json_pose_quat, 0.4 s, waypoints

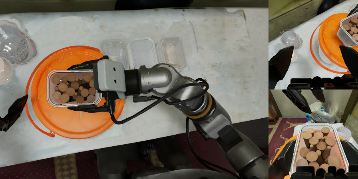R 235 223 261, -2 93 -37, 100 3 0, 71. L 232 346 279, 69 -38 -62, -47 -88 2, 82. Camera 153 199 704, 17 -21 -96, -4 -98 21
{"right": {"position": [0.235, 0.223, 0.261], "rotation": [0.404, -0.577, -0.592, -0.393], "gripper": 0.071}, "left": {"position": [0.232, 0.346, 0.279], "rotation": [0.113, 0.873, -0.216, 0.423], "gripper": 0.082}}

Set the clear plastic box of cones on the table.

{"right": {"position": [0.261, 0.122, 0.276], "rotation": [0.420, -0.560, -0.550, -0.456], "gripper": 0.067}}
